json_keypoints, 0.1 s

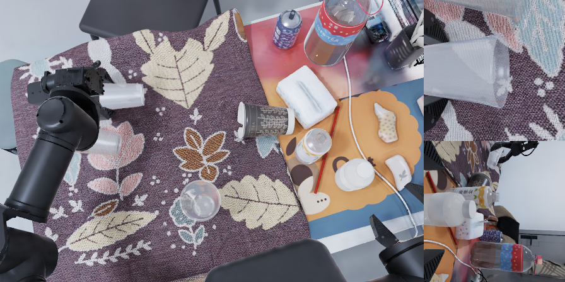R 144 -366 110, 91 37 -18, 37 -93 0, 108. L 598 190 24, 12 -21 -97, 96 -21 17, 72. Camera 159 40 1030, 23 -7 -97, -30 -95 0
{"right": {"points": [33.9, -410.0, 131.3, 119.7, -306.6, 110.1, 167.4, -425.2, 110.5]}, "left": {"points": [583.2, 215.1, 140.2, 642.2, 180.6, 31.4, 553.9, 200.1, 16.0]}}

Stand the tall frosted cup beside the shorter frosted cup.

{"right": {"points": [33.9, -410.0, 131.2, 119.8, -306.9, 110.1, 167.3, -425.1, 110.4]}, "left": {"points": [582.2, 215.6, 148.8, 639.4, 181.4, 39.7, 554.4, 200.2, 24.9]}}
